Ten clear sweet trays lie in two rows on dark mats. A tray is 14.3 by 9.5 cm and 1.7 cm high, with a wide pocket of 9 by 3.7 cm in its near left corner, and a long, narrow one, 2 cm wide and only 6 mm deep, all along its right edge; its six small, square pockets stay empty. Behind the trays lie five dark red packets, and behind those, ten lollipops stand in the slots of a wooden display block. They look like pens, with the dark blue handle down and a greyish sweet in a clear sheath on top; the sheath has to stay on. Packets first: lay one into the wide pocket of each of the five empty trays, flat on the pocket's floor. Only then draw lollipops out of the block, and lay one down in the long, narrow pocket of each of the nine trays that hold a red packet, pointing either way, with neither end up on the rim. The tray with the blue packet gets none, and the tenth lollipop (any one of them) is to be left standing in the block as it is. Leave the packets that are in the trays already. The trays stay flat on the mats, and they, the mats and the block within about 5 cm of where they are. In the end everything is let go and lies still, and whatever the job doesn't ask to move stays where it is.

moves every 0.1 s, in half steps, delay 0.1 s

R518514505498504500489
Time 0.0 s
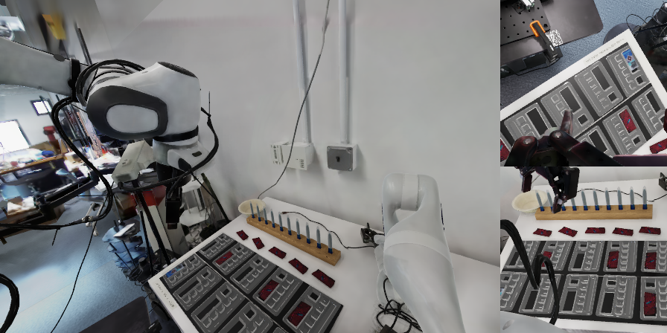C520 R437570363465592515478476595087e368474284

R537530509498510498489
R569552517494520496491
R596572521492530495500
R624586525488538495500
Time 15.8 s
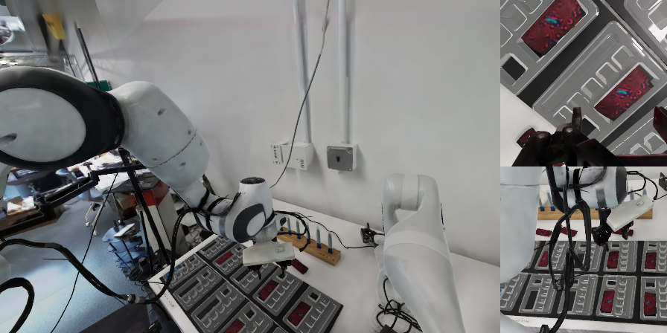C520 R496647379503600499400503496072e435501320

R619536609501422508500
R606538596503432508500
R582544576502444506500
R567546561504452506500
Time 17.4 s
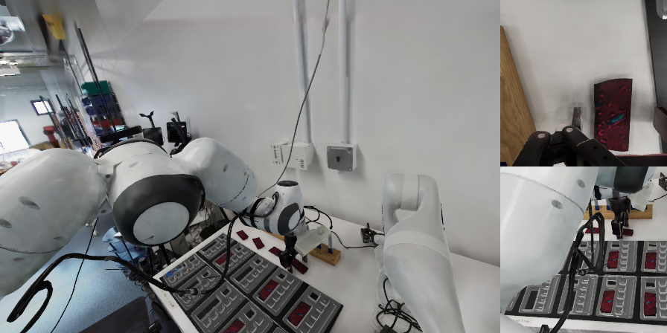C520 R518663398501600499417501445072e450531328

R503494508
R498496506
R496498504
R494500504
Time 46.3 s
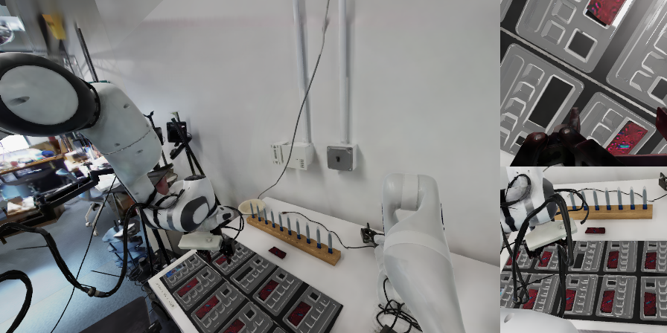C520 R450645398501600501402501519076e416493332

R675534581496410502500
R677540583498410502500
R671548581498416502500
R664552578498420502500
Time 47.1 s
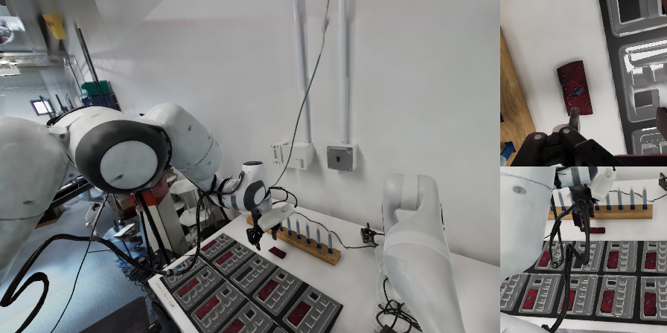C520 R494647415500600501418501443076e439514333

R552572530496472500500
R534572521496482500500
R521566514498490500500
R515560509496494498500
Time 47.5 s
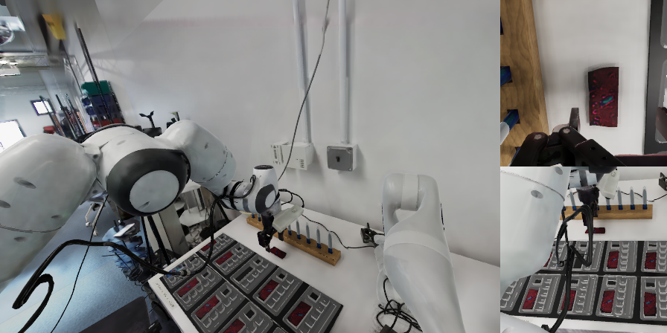C520 R500654418499600501426501433076e443524335

R513552507
R513546507
R513538507
R511532509
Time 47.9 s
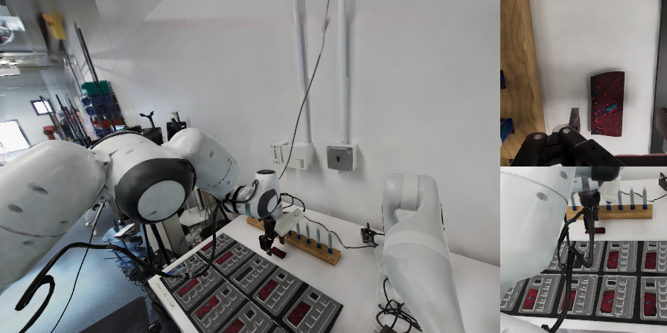C520 R500658418499600501427500432076e444528336

R511528507
R511526507
R511526507
R508528505
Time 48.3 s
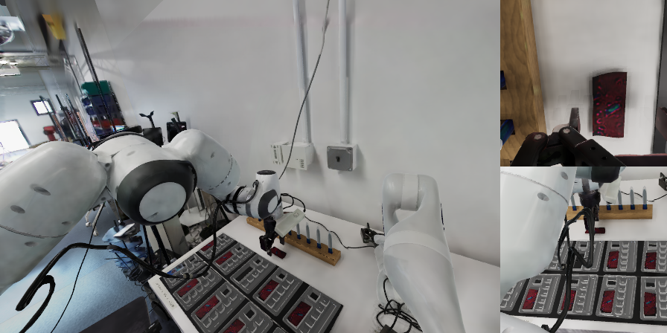C520 R501659418499600501427500432076e444529336

R506526504
R506520502
R506510500
R508502497
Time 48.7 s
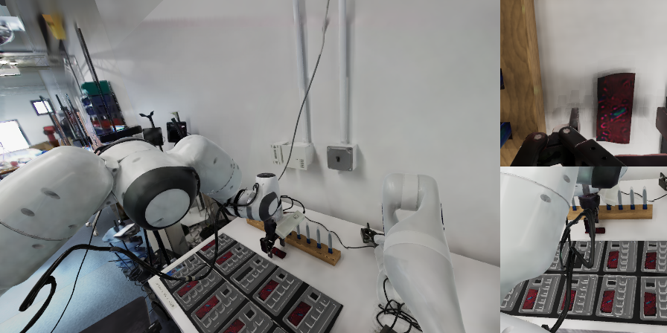C520 R501662419500600500428500430076e445531337

R506496498
R502494498
R498494498
R496496496
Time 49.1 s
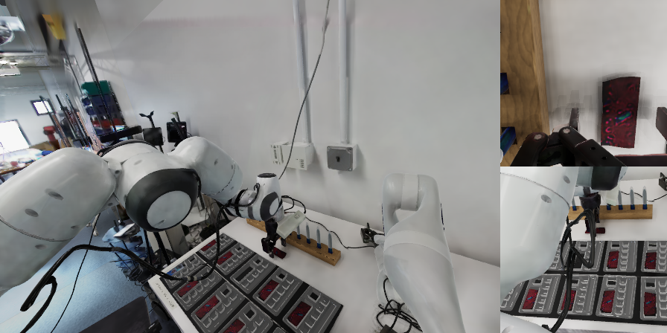C520 R502662420500600500428500431076e445533338

R496496496
R496496496
R496496496
R496496496
R496496494
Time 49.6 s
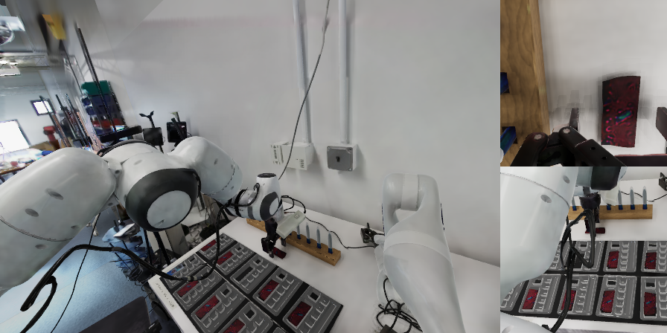C520 R502662420500600500428500431076e445532338

R498496494
R498496494
R496496496
R496496496
R496498496
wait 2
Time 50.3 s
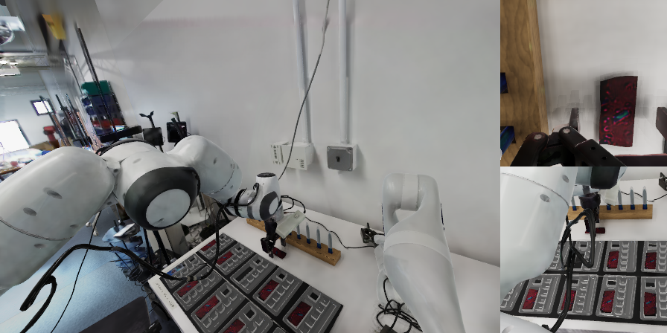C520 R502662419500600499428500431076e445532338

hold
hold
hold
hold
R500500502502502500460
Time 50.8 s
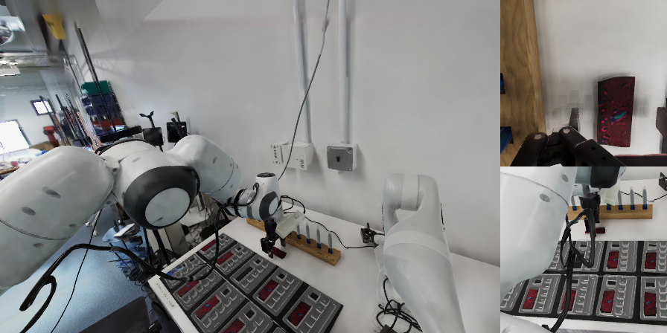C520 R502662419500600499428500431076e444531338

R500500500502502500460
R500500500502502500460
R500500500502500500460
R500500502502500500460
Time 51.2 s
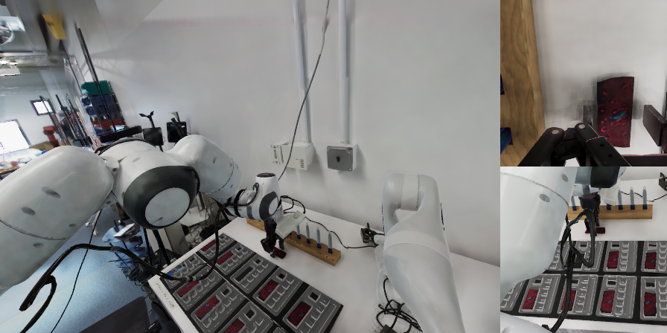C520 R502662419500600499427500431050e444531338

R500500502502500500460
R502500502502500500463
R500502500502500500469
R500488500500500502470
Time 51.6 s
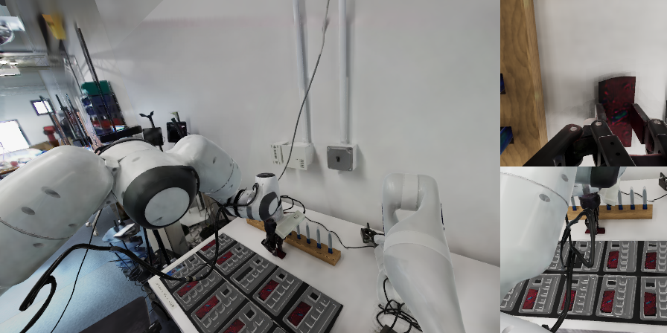C520 R502662419501600500427500431030e444531338

R500476500500500502470
R489454493500514502490
R477438486500528502490
R454436473500552502490
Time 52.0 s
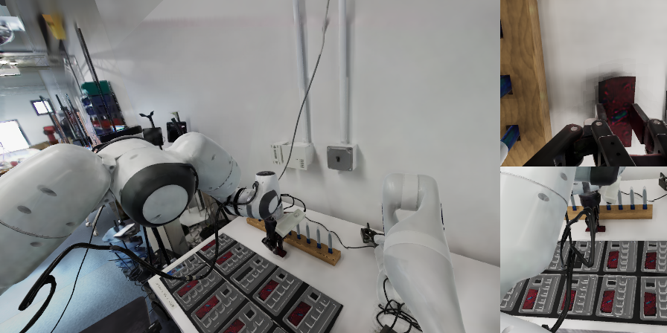C520 R502659419501600500425501434029e444529337

R437440463500572502490
R426452453500584502490
R420464446498590502490
R416474444498592502490
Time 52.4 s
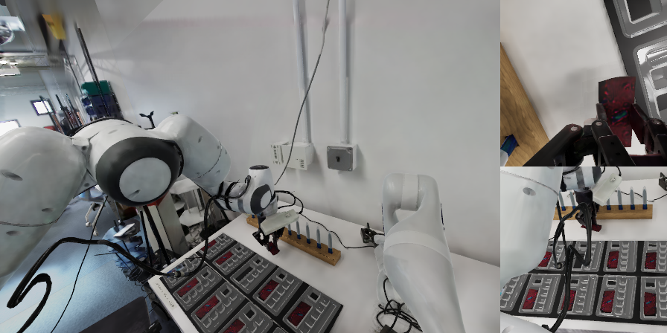C520 R495652415500600501407501463029e440518335

R414478446498592500490
R414484448498592500490
R414486450500592500490
R416492452500592500490
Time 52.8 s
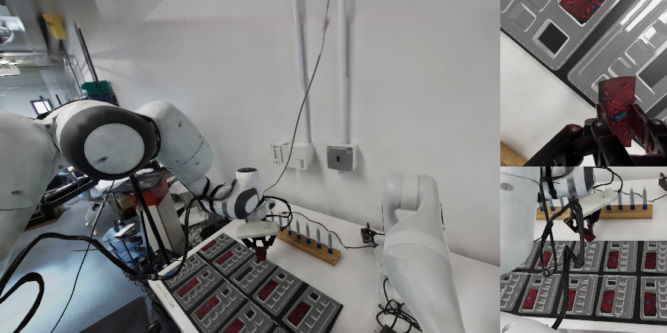C520 R484650407500600500401500510029e433508334

R418496454500592500490
R427504461500582500490
R433508469500574500490
R448514480500558500490
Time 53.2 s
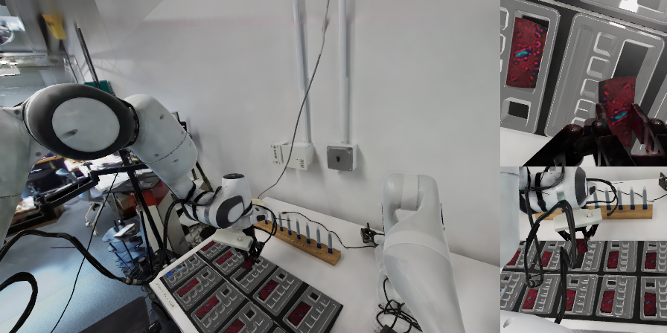C520 R474651399500600501415500553029e426502335

R461518489500546500490
R474522498500528500490
R484522505500514500490
R489522511
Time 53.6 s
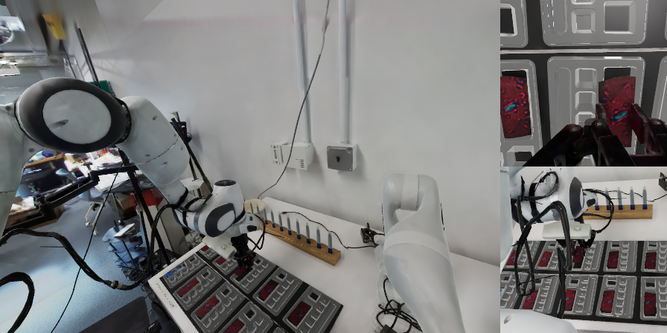C520 R468653395500600501430500571029e423500336

R493522515
R495520516
R495518518
R496518520
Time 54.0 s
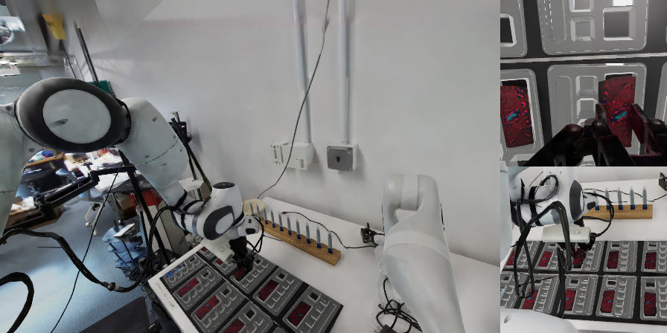C520 R468654394501600501431500573029e423500336

R496516522
R496516522
R496516522
R498516520
R503512518
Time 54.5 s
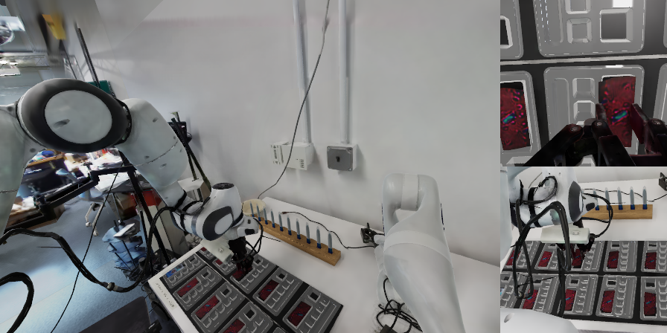C520 R466655395500600501431500573029e423501337

R507508514
R509504507
R506500502
hold
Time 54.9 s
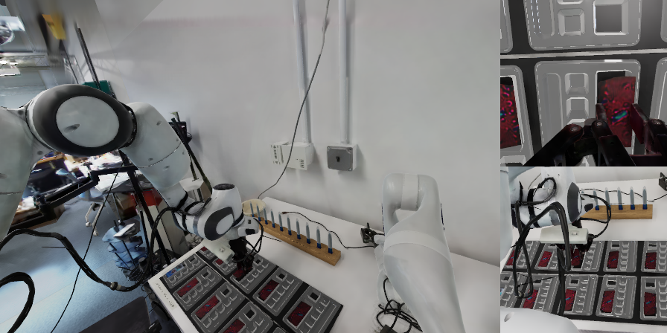C520 R467657397501600501431500572029e423502338

R500496498
R498496496
R498496496
R496496496
R496496496
R496496496
R496496496
R498496496
